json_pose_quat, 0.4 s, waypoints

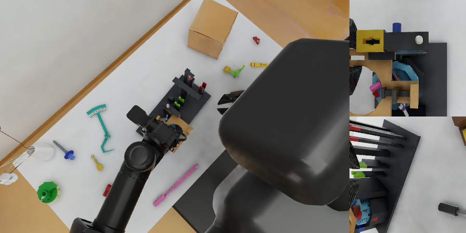R 180 -154 159, 55 43 -72, -61 80 2, 17. L 222 82 136, -2 0 -100, 12 -99 -1, 25. Camera 140 119 1049, 14 -14 -98, -70 -71 0
{"right": {"position": [0.180, -0.154, 0.159], "rotation": [0.353, -0.293, 0.880, 0.127], "gripper": 0.017}, "left": {"position": [0.222, 0.082, 0.136], "rotation": [0.002, -0.998, -0.061, 0.009], "gripper": 0.025}}

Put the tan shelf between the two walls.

{"right": {"position": [0.179, -0.186, 0.176], "rotation": [0.340, -0.179, 0.910, 0.158], "gripper": 0.019}, "left": {"position": [0.222, 0.083, 0.136], "rotation": [0.003, -0.998, -0.060, 0.007], "gripper": 0.037}}
